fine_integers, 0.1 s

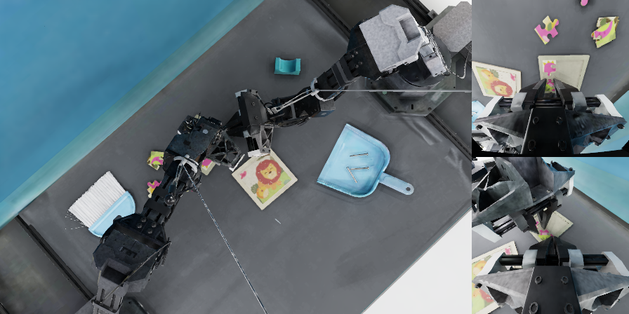R 189 -42 16, 43 73 -52, 86 -50 1, 0. L 177 4 16, -2 -1 -100, 98 22 -2, 15. Camera -37 123 1396, 12 -10 -99, -67 -74 0
18864,-4249,1638,-20676,-11913,-11631,0,17671,422,1585,-19597,-24433,220,1537

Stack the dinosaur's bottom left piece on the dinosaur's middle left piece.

18803,-4315,1399,-20827,-11983,-11454,0,17641,696,1192,-19616,-24341,93,1506
